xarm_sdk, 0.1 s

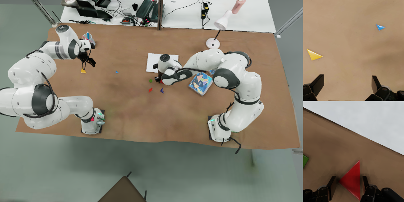R 362 -40 12, -1 0 -100, 41 -91 0, 51. L 370 543 228, 0 0 -100, -37 -93 0, 88. Camera -209 18 1172, 31 2 -95, 6 -100 0
right.set_servo_cartesian([362.1, -40.4, 12.1, -179.8, 0.3, 24.4])
right.set_gripper_position(491)
left.set_servo_cartesian([369.6, 543.1, 228.4, -179.9, -0.1, -21.9])
left.set_gripper_position(850)

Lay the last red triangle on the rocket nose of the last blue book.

right.set_servo_cartesian([362.0, -39.9, 11.3, -179.8, 0.1, 24.4])
right.set_gripper_position(453)
left.set_servo_cartesian([369.5, 542.9, 228.3, -179.9, -0.1, -21.8])
